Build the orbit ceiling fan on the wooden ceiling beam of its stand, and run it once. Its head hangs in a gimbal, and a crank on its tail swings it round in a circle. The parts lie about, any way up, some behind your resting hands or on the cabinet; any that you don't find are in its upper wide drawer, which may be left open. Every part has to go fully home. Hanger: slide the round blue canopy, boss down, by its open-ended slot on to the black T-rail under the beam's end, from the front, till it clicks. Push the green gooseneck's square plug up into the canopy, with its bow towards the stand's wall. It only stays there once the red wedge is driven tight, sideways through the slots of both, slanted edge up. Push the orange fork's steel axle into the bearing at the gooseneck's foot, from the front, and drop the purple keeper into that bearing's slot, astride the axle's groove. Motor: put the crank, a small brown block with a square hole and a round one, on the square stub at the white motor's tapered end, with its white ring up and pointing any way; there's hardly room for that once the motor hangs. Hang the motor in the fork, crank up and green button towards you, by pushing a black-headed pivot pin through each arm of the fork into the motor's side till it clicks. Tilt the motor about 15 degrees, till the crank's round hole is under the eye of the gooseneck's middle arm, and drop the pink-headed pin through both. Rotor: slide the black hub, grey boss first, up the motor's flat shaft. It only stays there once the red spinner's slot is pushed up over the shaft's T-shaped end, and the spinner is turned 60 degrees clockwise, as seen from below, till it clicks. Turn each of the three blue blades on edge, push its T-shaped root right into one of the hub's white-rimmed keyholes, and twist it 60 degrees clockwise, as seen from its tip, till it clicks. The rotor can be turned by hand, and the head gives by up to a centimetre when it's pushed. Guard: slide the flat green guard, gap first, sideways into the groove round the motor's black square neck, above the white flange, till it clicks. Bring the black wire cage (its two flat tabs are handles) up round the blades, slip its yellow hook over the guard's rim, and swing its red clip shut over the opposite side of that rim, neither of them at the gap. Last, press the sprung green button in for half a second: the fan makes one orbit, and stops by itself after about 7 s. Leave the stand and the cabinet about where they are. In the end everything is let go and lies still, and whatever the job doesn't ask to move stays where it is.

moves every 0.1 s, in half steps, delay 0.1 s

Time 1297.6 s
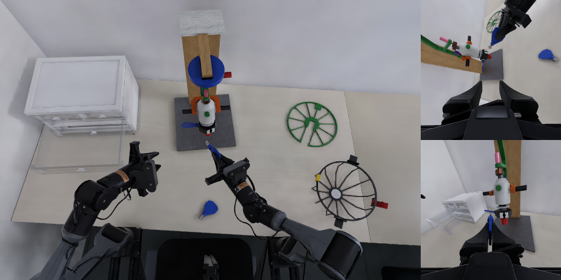C568 R507711325450517585586518547004 L460692312546564561515562423034

R527536544500512476498 L455502521490454475500
R517532543499510482498 L455500519490454475500
R505524542499506490498 L455500519492454474500
R494518538500504494498 L455500517492456474500
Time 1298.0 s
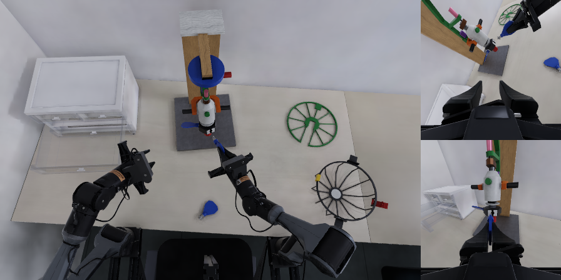C568 R510716332457522587590508542004 L453694315539565566541552425034

R492512527 L455500517494456474500
R495508514 L455500515494456474500
R500504508 L455500513494454472500
R502504508 L455500513496454474500
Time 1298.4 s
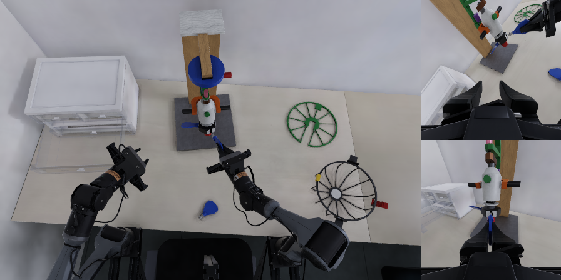C568 R509717334457523588590506542004 L446697317531565570563541434034

R502504508 L453500511496454474500
R500504506 L453500511498454474500
R500504506 L452500509498456472500
R500504506 L454500509500456472500
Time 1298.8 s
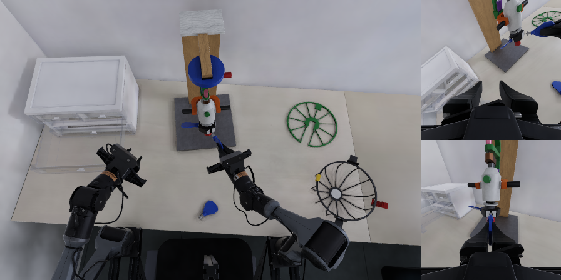C568 R509717334458523588590506542004 L440699318523565573580530448034

R500506506 L454500507500456472500
R500506506 L456498505502456472500
R500506506 L466494504503468482500
R500506506 L470494504505472484500
